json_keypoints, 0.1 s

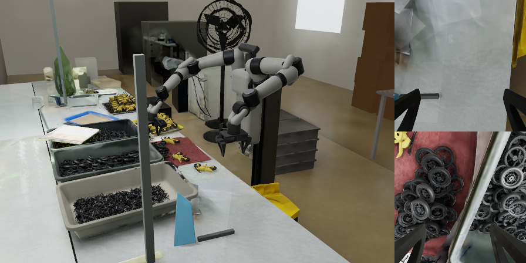R 527 -93 141, 4 1 -100, 92 39 4, 69. L 308 487 243, -1 -2 -100, -100 1 1, 89. Camera 900 1706 829, -31 -89 -34, -94 33 0
{"right": {"points": [523.0, -94.3, 261.2, 486.5, -110.1, 139.5, 568.4, -75.7, 143.0]}, "left": {"points": [308.7, 489.3, 363.3, 253.0, 487.8, 243.7, 362.4, 487.2, 242.8]}}

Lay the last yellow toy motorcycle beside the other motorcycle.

{"right": {"points": [509.2, -121.2, 264.4, 470.8, -140.8, 143.4, 553.6, -101.6, 145.5]}, "left": {"points": [308.7, 489.1, 363.2, 253.0, 487.7, 243.7, 362.3, 487.1, 242.8]}}
